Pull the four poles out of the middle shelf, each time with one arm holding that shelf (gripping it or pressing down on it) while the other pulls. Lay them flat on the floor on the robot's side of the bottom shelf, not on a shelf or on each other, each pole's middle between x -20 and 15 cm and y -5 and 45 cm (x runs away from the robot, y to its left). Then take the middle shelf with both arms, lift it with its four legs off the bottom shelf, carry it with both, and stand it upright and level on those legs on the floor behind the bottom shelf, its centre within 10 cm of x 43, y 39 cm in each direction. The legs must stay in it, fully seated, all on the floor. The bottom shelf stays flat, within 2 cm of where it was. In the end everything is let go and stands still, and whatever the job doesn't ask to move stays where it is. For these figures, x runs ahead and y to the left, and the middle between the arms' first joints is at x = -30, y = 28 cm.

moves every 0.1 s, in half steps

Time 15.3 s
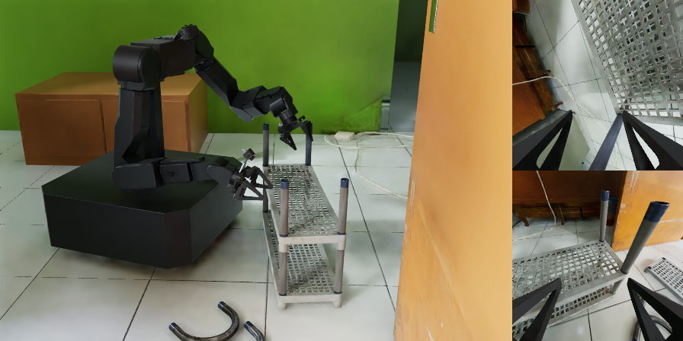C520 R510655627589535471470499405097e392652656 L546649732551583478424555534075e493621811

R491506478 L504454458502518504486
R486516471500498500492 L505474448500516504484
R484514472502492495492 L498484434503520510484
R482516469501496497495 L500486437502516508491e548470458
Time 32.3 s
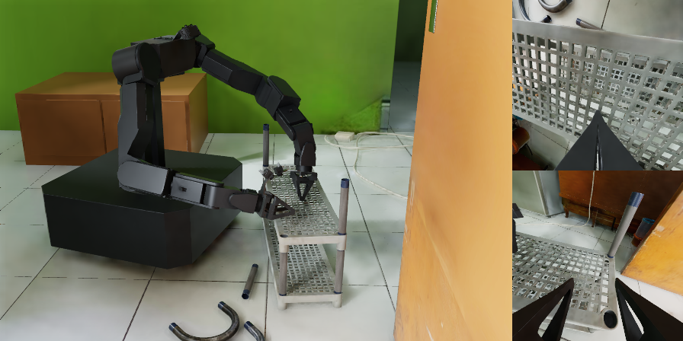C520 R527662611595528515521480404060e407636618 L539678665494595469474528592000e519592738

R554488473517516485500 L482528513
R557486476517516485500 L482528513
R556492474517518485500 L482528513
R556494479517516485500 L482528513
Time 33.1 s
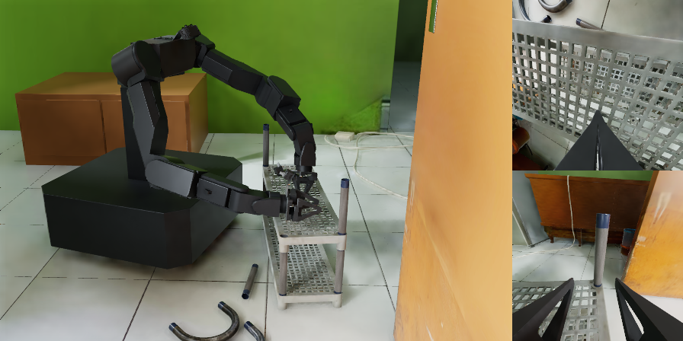C520 R548656604600506500501495400060e427636624 L539678665494595469474528592000e519592738

R521506494507506496500 L482528513
R518508496506506499500 L482528513
R516504496504504498500 L482528513
R516502496504504498500 L482528513
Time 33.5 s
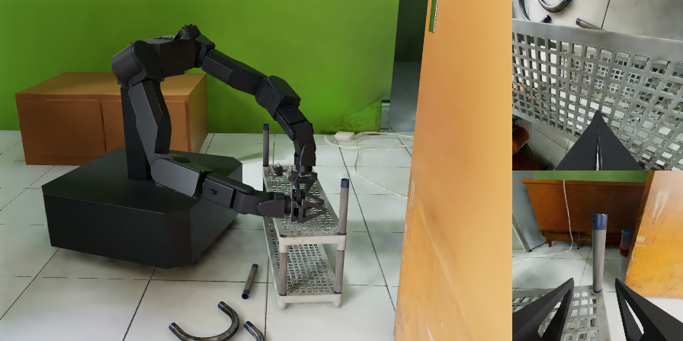C520 R552656603600504498498498400060e431635625 L539678665494595469474528592000e519592738

R515502495504504498500 L482528513
R514502497504504496500 L482528513
R508504498 L482528513
R504508498 L482528513
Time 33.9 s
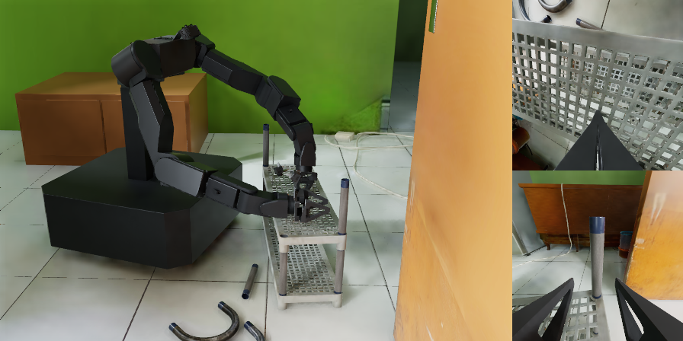C520 R554655603600501496496500400060e434635625 L539678665494595469474528592000e519592738

R501506497 L482528513
R501504497 L482528513
L482528513
L482528513
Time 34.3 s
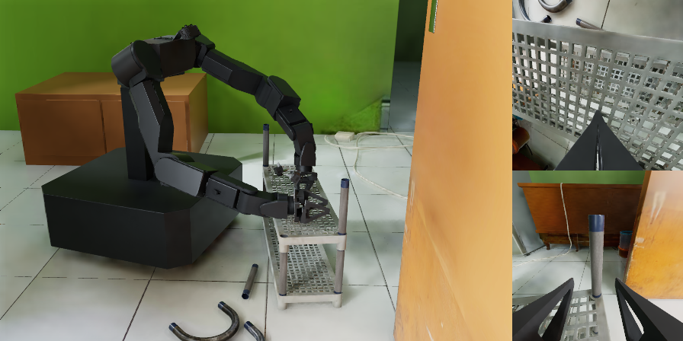C520 R554656603600502496496500400060e434635625 L539678665494595469474528592000e519592738

L482528513
L482528513
L482528513
L482528513
R521500496 L482528513
R545498496 L482528513
R561498496 L482528513
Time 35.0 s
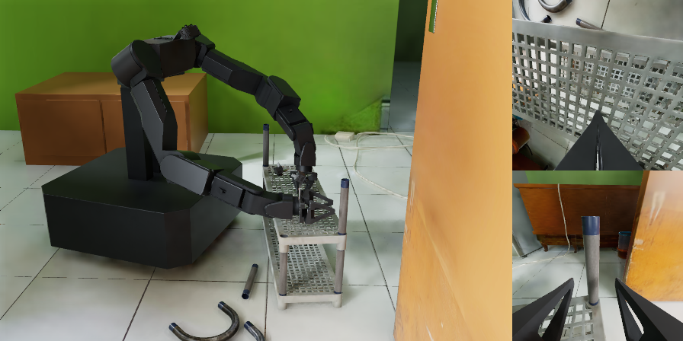C520 R559654601600500495495500400060e440631625 L539678665494595469474528592000e519592738

R561502501 L482528513
R539518503501498506500 L482528513
R519526502502500508500 L482528513
R504520500501500506485 L482528513
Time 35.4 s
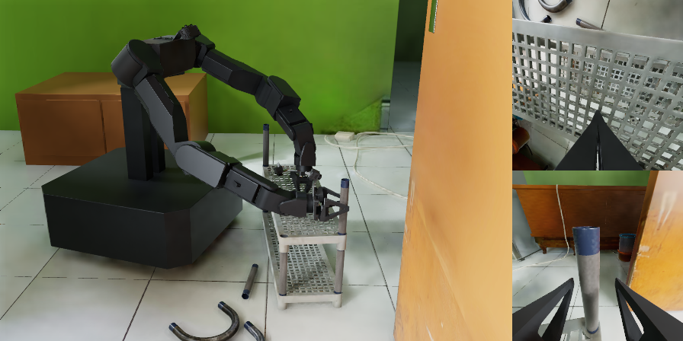C520 R567653600600500494494501400058e450624624 L539678665494595469474528592000e519592738

R500518504500498504485 L482528513
R500510504499498503460 L482528513
R502502504498498501460 L483528515
R502498504498498501467 L482528513
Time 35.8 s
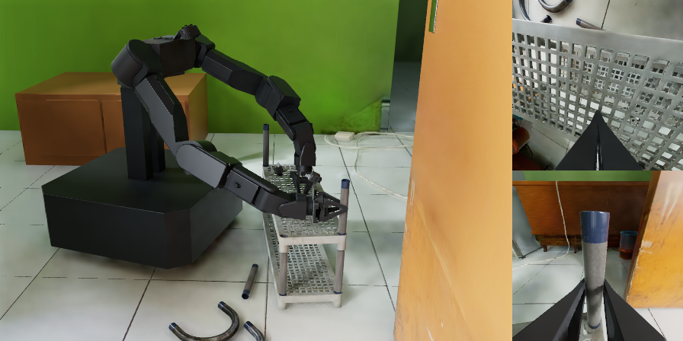C520 R567655601600502495495501400024e451624624 L539678665494595469474529592000e519592738

R500500500498500501476 L483528515
R499500498500500500477 L483528515
R499500498500500500477 L483528515
R499494498 L482528513
R499488498 L482528513
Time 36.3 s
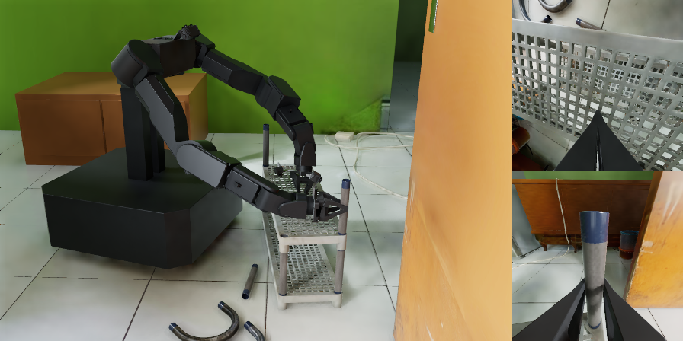C520 R567655601600503495495500400024e451624624 L539678665494595469474529592000e519592738

R498476501 L482528513
R499456498 L483528515
R496436497500500491490 L482528513
R500420496500500491490 L482528513
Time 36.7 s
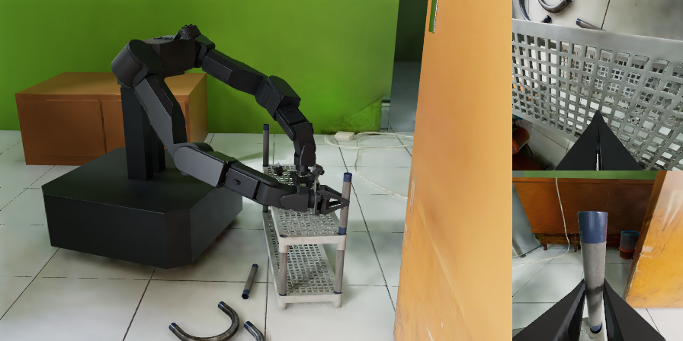C520 R568651602600505495495500400023e449626624 L539678665494595469474529592000e519592738

R496444493499500494490 L482528513
R493472490499502494490 L482528513
R490498489 L482528513
R489502492 L482528513
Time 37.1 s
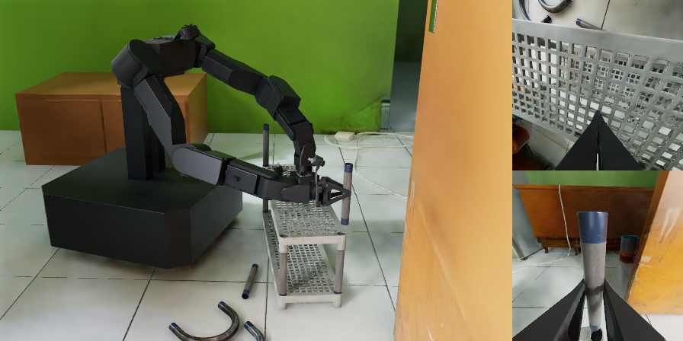C520 R569644603600503496496499400023e448626624 L539678665494595469474529592000e519592738

R490500494 L482528513
R492498493 L482528513
R494498492 L482528513
R496500493 L483528515
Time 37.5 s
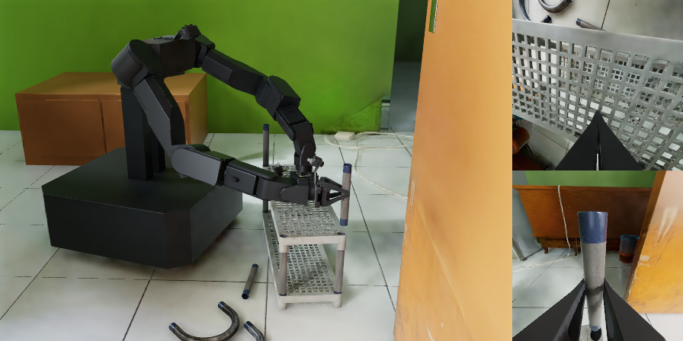C520 R568644602600503496496499400023e447627624 L539678665494595469474529592000e519592738

R496500497 L483528515
L483528515
L483528515
L483528515
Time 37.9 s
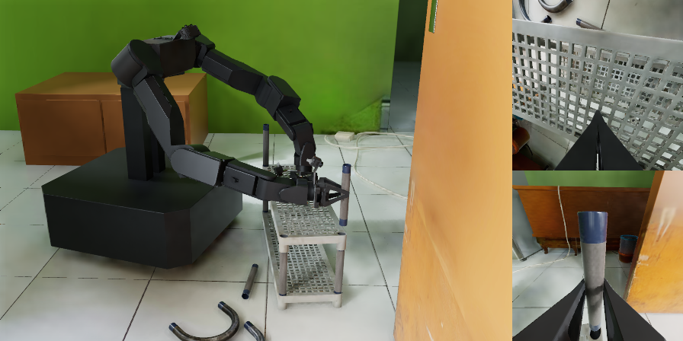C520 R568644602600502495495500400023e446627624 L539678665494595469474529592000e519592739

L483528515
R491498500499498503490 L482506522503496505500
R480496501496496504490 L482486531502490508500
R460494500492492506490 L490462538495482512500
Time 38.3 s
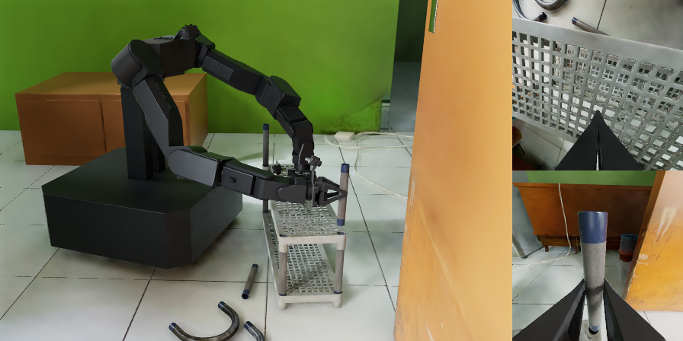C520 R566644602600504496496499400023e445628624 L538677669493596472471525592000e520592742

R446492500491490509490 L503440532489478510500
R450488498490492507490 L502438521487484511500
R449482501489492505490 L500444522488484513514
R445478505488490508490 L504444530488478513506
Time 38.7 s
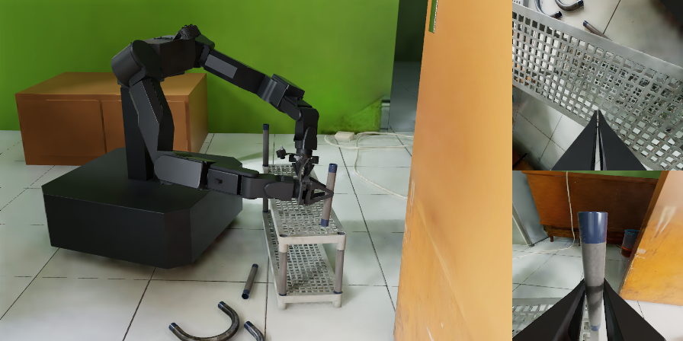C520 R555644602599514503504493400023e433632621 L540665677492594466454527584004e523593757

R449482505489490505490 L509452527487482511505
R447486502488490508490 L517456534488480513500
R443490506487490511490 L518454536487474515500
R453488504489492505490 L519460529489480510500
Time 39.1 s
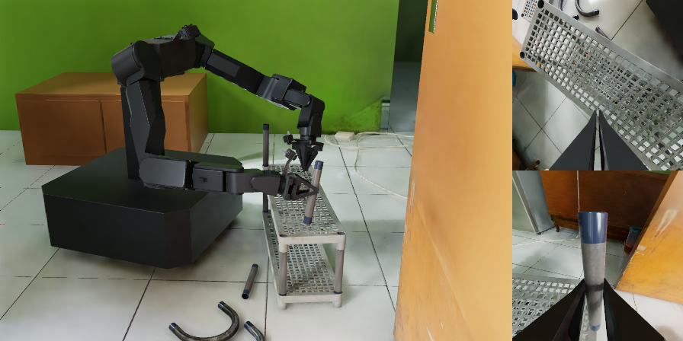C520 R544643603597521509512486402023e422633617 L544656683490590458439528574003e523595768

R451496504491492509490 L522464536489480510506
R447500511490488512490 L521458537487476515506e497494557
R454498507490490507490 L521466532489480510500e500490549
R453506504489492510490 L532468547495478507500
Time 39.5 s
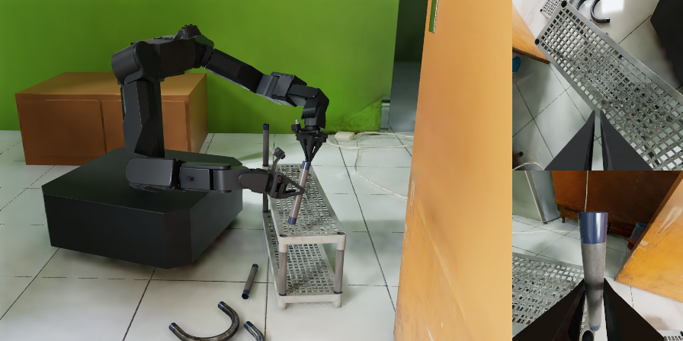C520 R534644604595529514520482404023e414632614 L547650691488587451426525562008e523594778

R451508513488488513490 L527452540490476512500
R457508513491490509490 L529458530490480507500
R458514510491492509490 L530460537489478510505
R451520518488488513490 L528454538488474513505
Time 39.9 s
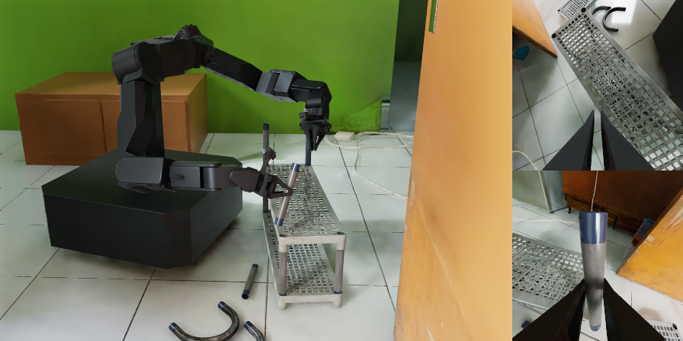C520 R525646607591537518528478407023e406631612 L552641697489582444415522548011e522593786

R458516514489490510490 L530464537492478506500
R458522514489490510490 L529464544493478508500
R456528524488488513490 L524454539488476513500
R460528518490490512490 L522464536492480506500
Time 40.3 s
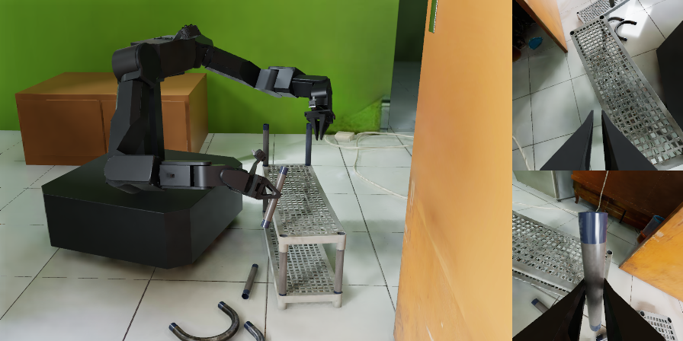C520 R517649609587544521534474410023e400629610 L557635703492579439408518534012e521591794

R459534521489488514490 L524462544491478509506
R456538524487486515490 L521454543487476515506
R462532519488490513490 L520468539493482508500
R458538519489490514490 L520474548493478508500
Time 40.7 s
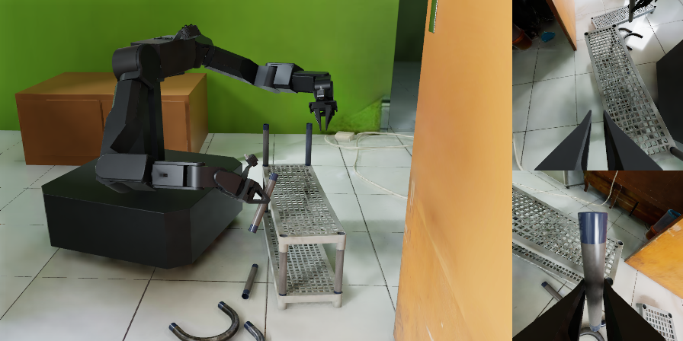C520 R508656612581553524544472414023e394627609 L562627713497574433402510516017e518588803

R452538524486486516490 L513468552489474514500
R460534518488490513490 L505478547494484510500
R461536520488490513490 L503490555494482510509
R454538525487486513490 L499486556490476516509
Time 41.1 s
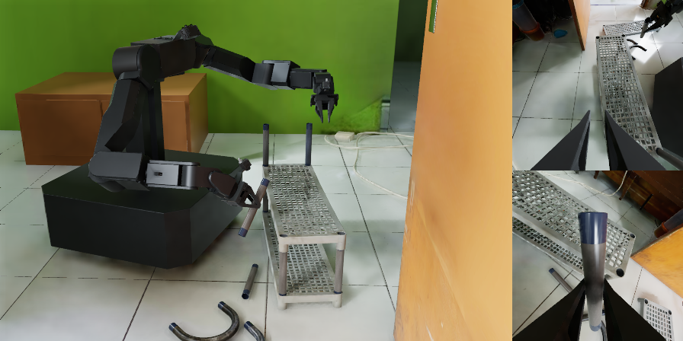C520 R500662616575562525552470420023e390625608 L564622722501569428400501500023e514587812

R459534521488488513490 L492492551495484512506
R460534518489490514490 L497496562494482510507
R459534521487486513490 L491494558489480514507
R458534519488488513490 L487502558494484514500
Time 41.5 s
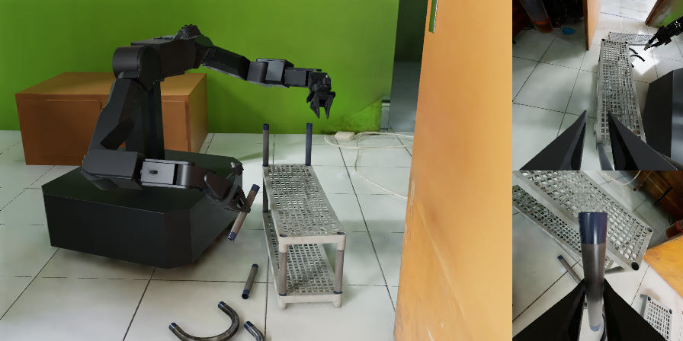C520 R492667619567569526560469426023e386623607 L564622734504566425401491486031e507586821

R456538520491490513490 L491500567494480514507
R455536522489486514490 L488494562490478516506
R459534521489488514490 L485500559495482512500
R462536517488488513490 L489500564495482512506
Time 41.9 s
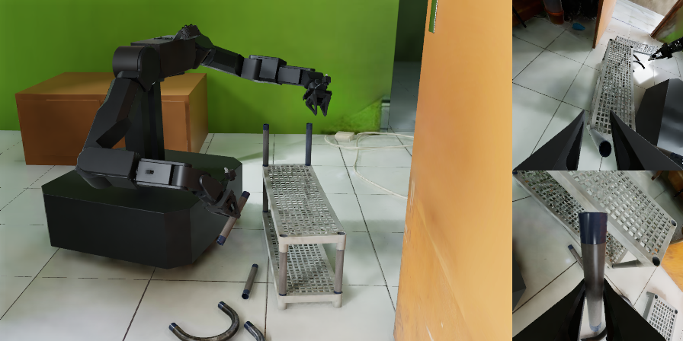C520 R485674622559576526568470432023e383622606 L563622746509563423406480473038e500583831

R462540521487486513490 L487492560488480517506
R462538519489488514490 L489500559494482514500
R468538521491488513490 L490502565496480513507
R469544518487488513490 L488496562490478516507
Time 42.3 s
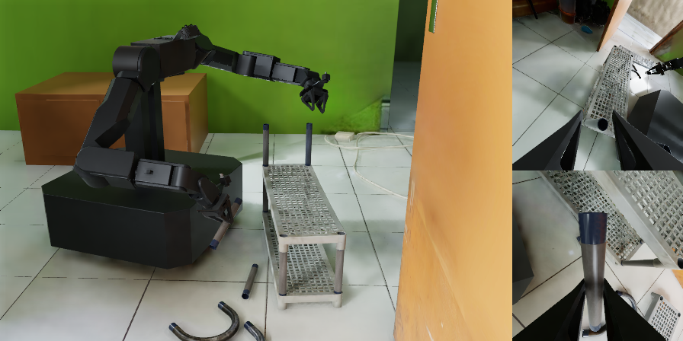C520 R479679625552582525574472439023e382621606 L562621756513559421413469462044e494580837

R472540516488490513490 L489500559495482512500
R473544522491488513490 L489502564494480514507
R476552523487486515490 L486498561488478517506
R484542521493490513490 L487506554496484513500
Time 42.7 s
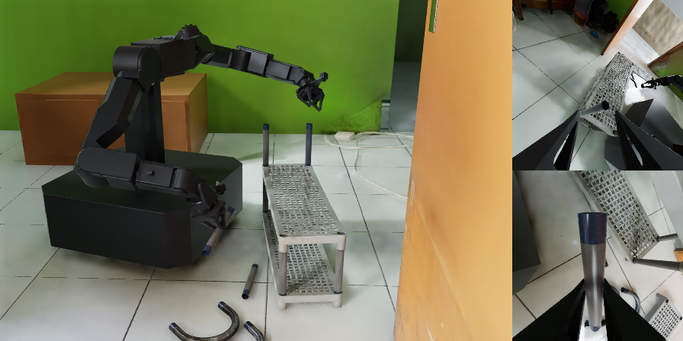C520 R472688629541589521582475449023e383622607 L559622771520556420424457451053e486574844

R490548525493490513490 L481514547494480514507
R494560519486488516490 L475522539487474518507
R496574524487486518490 L451546536487476522500
R500576527489486519490 L447554524487474522500
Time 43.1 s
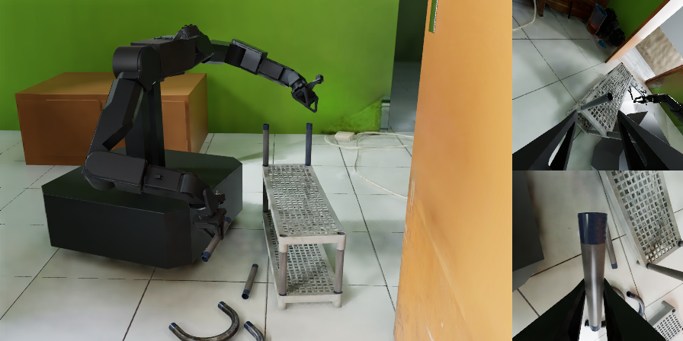C520 R470699632529594517589480459023e388626609 L556625779531549419440444443059e481569848

R501572520489488519490 L440564496486480521500
R504566513487488515490 L436564480484484517500
R503554510491490513490 L446554478486486516500
R501552511491492513490 L446554478487488515500
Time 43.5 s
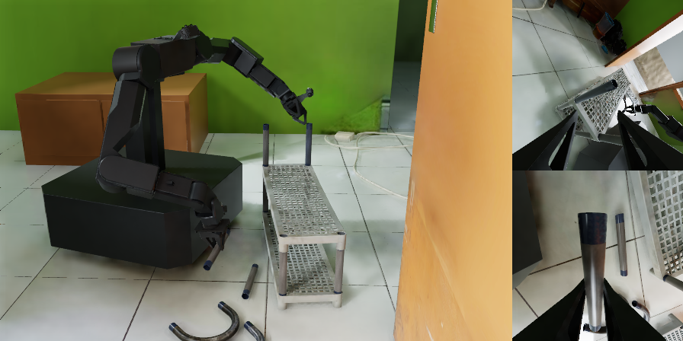C520 R470710635519597512593486467023e397630611 L547636777538543418454432443059e479569848

R504556507488490513490 L451552478487484513500
R504556512491490513490 L445558476486486516500
R503554510491492513490 L441560471483486515500
R503552505490492512490 L443562466481484516500
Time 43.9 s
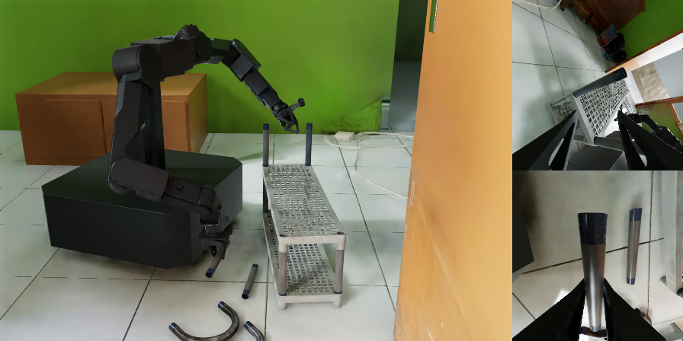C520 R470719636511599507596491473023e404633614 L540646775546539420466425444059e479572848

R501550506492492511490 L441562462482486518500e492554497
R500550504492492511490 L444562463483484515500e488562495
R501550502492492511490 L453556465479482513500
R503546501492494511490 L458550465482486513500
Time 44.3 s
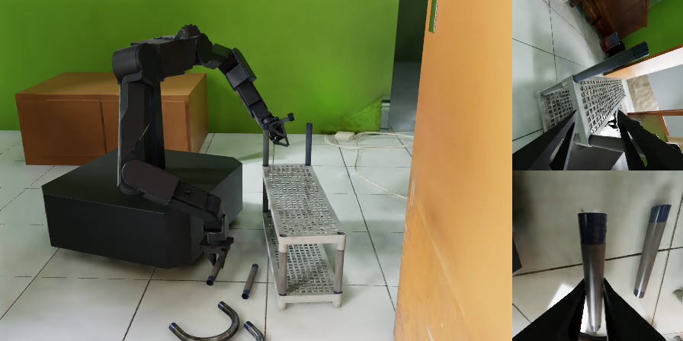C520 R469728637504600503598497479023e411635617 L531657770553534422479416450059e478583847

R504544500491494509490 L460558469482482513500
R504544498491494509490 L462564472483480515500
R502540499493494508490 L462564472483484515500
R502526499494496505490 L478544487491490509500
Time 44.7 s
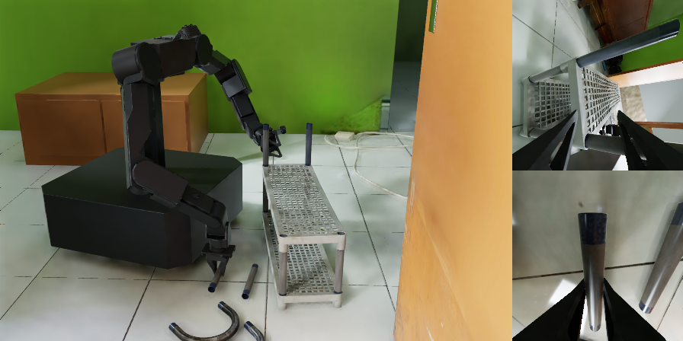C520 R469735637500600500598500482023e417636620 L525666764559529424490410458059e476594844

R501516497496496504490 L496538496495490507500
R505512497 L504536496495488507500
R507512496 L501540488493490508500
R507510501 L498534487495492507500e481542489
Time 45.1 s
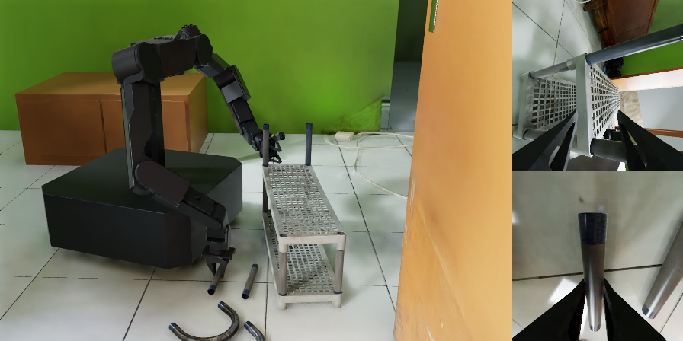C520 R469737637499600499598501482023e419636621 L525672762562528427496408462059e475600842

R505508502 L500530496496492506500e479536493
R507508501 L503522496496492504500
R506508499 L504520496495492503500
R506508499 L505518497495492503500
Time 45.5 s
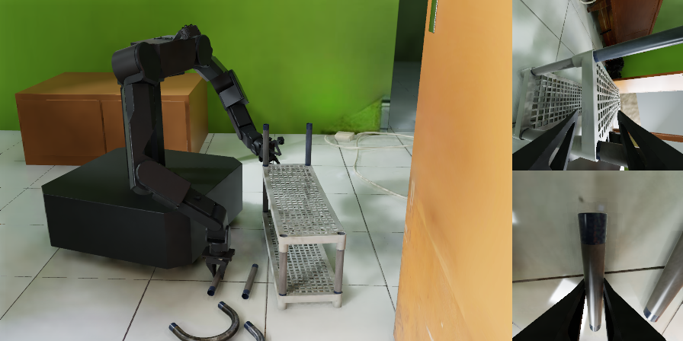C520 R468738637498600499598501482023e419637621 L525675761564527428499407464059e473605841

R506506499 L503522496496494504500
R509506500 L502518499497494504500
R509504500 L503512501
R509502500 L500506500e486512498
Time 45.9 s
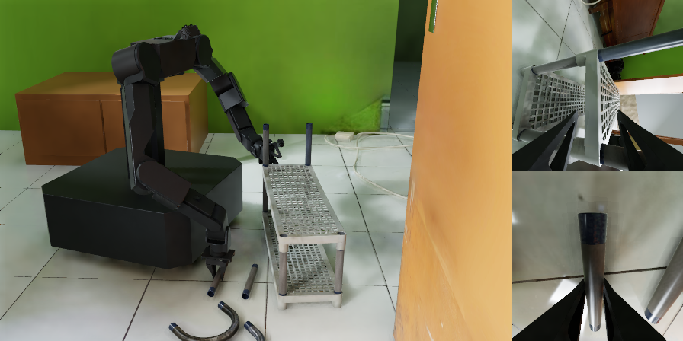C520 R468738637498600499598501482023e420637621 L526677761565527429501406465059e472607840

R507502501 L500506500e487510500
R507502501 L499506498
R505502502 L498506496
L501504502
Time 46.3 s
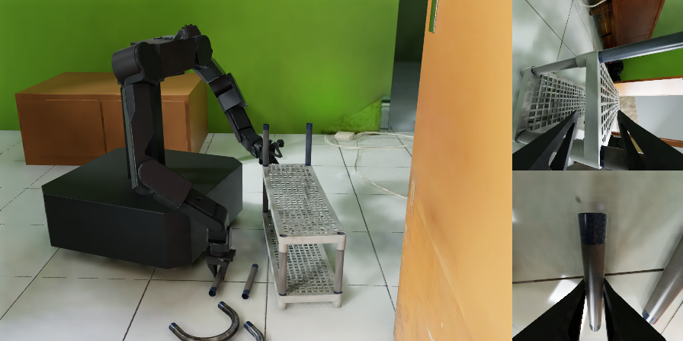C520 R469739637498600498599501483023e420637622 L526677761566527429501406466059e471608840

hold
hold
hold
hold
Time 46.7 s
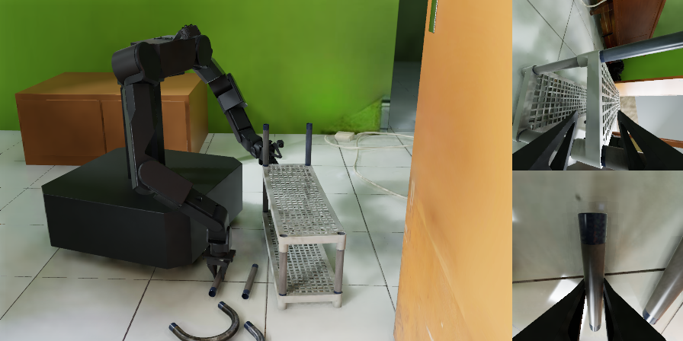C520 R469739637498600498599501483023e421637622 L526678761566527430502406466059e471608840

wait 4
R501500502502500499514
R501500502502500499510
R499500498500500500509
hold
